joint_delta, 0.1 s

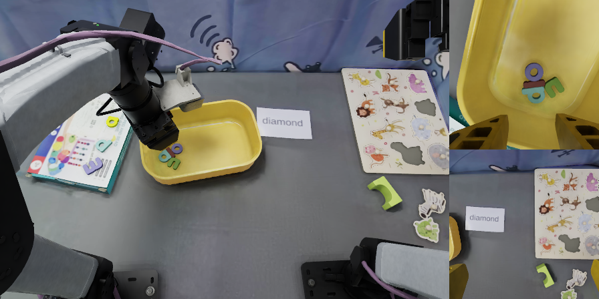R joints -12 76 97 -83 -6 -10, 273 -272 310, 47 0 -88, -1 -100 0, 94. L joints -17 91 64 -56 8 43, 277 124 92, 7 -16 -99, -86 -50 2, 37. Camera -25 33 625, 44 -5 -90, -5 -100 3

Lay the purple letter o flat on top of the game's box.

L476491486538503459501
